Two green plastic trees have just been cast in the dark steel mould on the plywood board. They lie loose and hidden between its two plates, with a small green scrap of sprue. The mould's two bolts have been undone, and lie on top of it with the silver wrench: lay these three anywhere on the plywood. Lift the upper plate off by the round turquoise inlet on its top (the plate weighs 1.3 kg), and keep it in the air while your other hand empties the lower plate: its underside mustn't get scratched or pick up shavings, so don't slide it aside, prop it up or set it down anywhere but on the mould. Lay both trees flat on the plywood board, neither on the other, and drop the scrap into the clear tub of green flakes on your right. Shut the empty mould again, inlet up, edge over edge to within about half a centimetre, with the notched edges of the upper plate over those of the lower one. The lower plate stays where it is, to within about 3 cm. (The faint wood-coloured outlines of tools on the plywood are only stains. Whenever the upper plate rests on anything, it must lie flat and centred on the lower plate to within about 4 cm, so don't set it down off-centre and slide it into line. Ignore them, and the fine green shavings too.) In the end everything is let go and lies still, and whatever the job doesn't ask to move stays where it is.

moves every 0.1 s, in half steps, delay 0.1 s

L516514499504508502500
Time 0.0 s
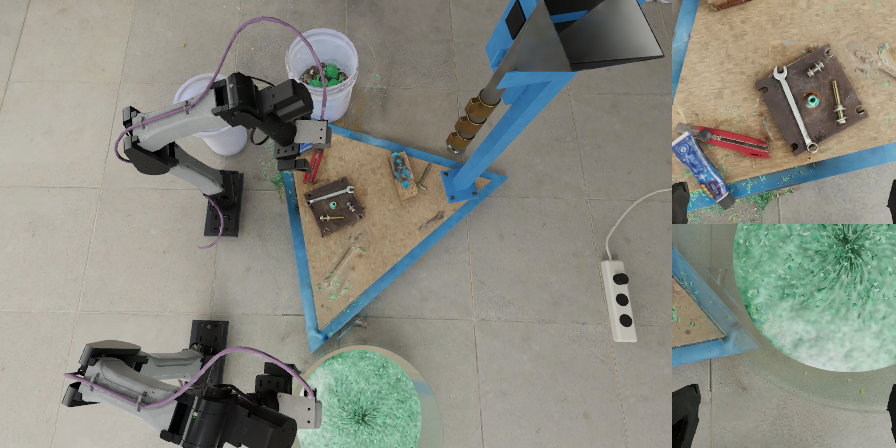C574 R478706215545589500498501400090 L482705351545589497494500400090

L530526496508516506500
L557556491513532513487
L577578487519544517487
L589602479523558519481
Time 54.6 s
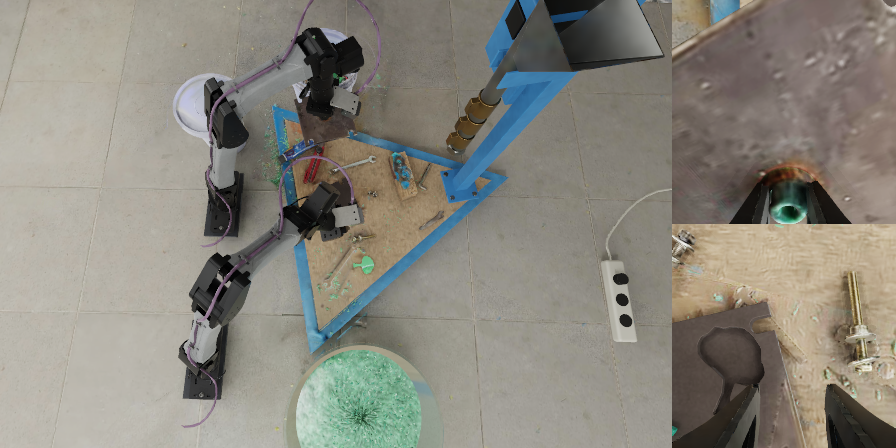C574 R502766330554583516521506402031 L490724388502600500479501402016

R454466593503506488500 L490510493496500508490
R470468562503508490500 L488508493496500508490
R483474541503510490500 L490508493496500508490
R495482522500510492500 L490508493496500508490
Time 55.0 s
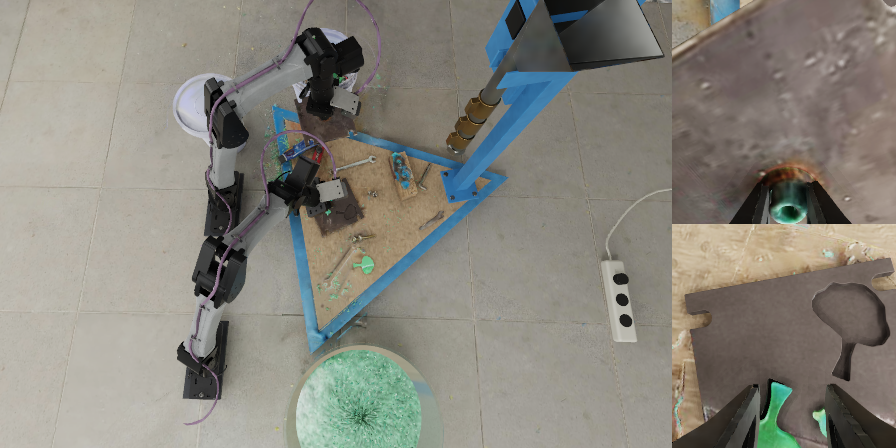C574 R492768344553583517524504403031 L490724388502600500479501402016

R499484514501510490500 L488508493496500508490
R508486506501508490500 L488508493496500508490
R508486506501508490500 L490508493496500508490
R511476509503506490500 L490510493496500508490
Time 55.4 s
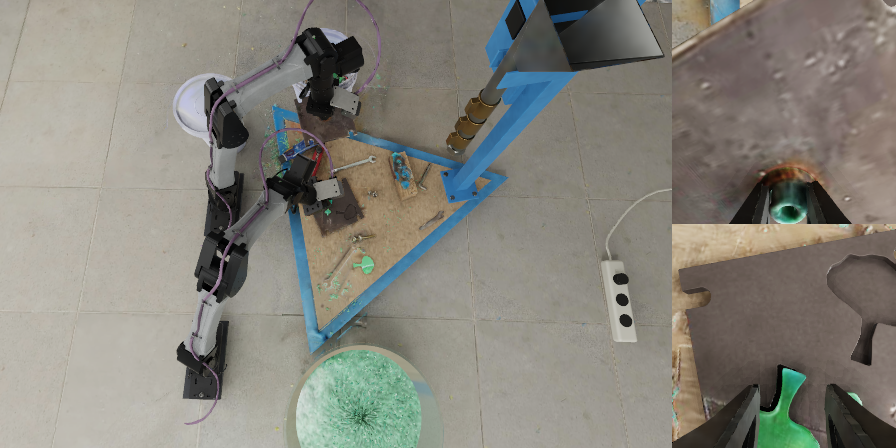C574 R491772344552584514523501403031 L490724388502600500479501402016

R513468509505506488500 L490508493496500508490
R515458509507506488500 L488508493496500508490
R515456511507506488500 L488510493496500508490
R515456511507506488500 L490508493496500508490
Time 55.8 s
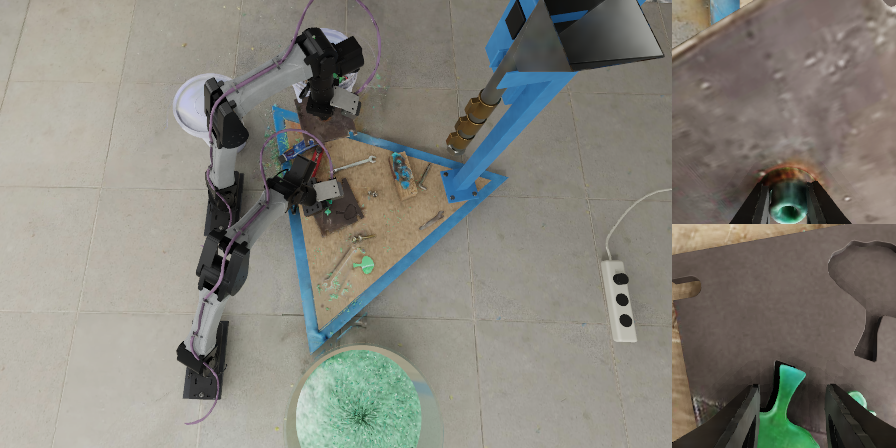C574 R491774344552585512523500403031 L490724388502600500479501402016

R515456511507506488500 L488508493496500508490
R515458509507506488500 L488508493496500508490
R513458509507506488500 L488510493496500508490
R511462509507506488500 L488508493496500508490
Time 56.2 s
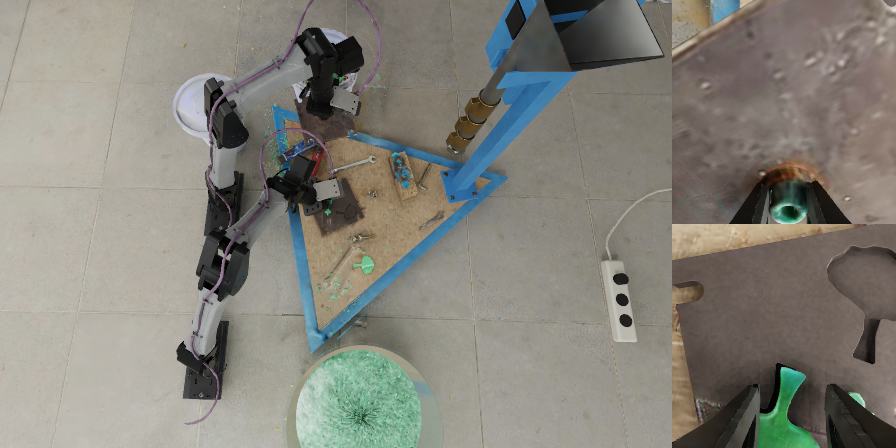C574 R492773344553584512523500403031 L490724388502600500479501402016

R511464509507506490500 L490508493496500508490
R509464509507504490500 L490508493496500508490
R509464509507504490500 L490508493496500508490
R509466509507504490500 L488510493496500508490
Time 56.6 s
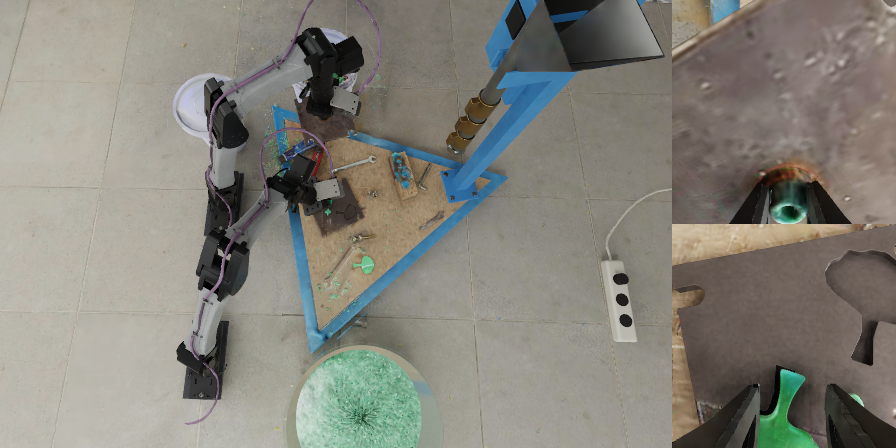C574 R492772344553584512522500402031 L490724388502600500479501402016

R509466509507504490500 L490508493496500508490
R509466509507504490500 L488508493496500508490
R509466509507504490500 L488508493496500508490
R509466509507504490500 L488508493496500508490
R509468509506504492500 L488508493496500508490
R509468509508502494500 L488508493496500508490
R507472508506502494500 L488508493496500508490
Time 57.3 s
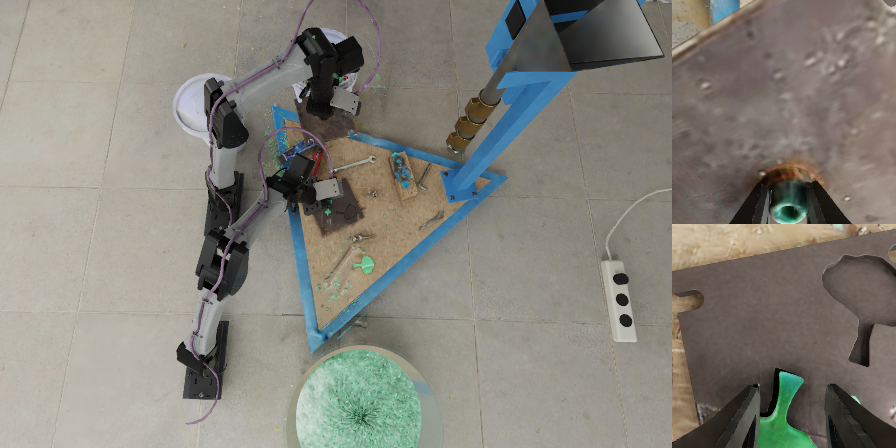C574 R492772344555583511521499402031 L490724388502600500479501402016

R506474506506500496500 L488508493498500508490
R506474506506500496500 L488508493498500508490
R506476506506500496500 L488508493496500508490
R504476506506500496500 L490508493498500508490
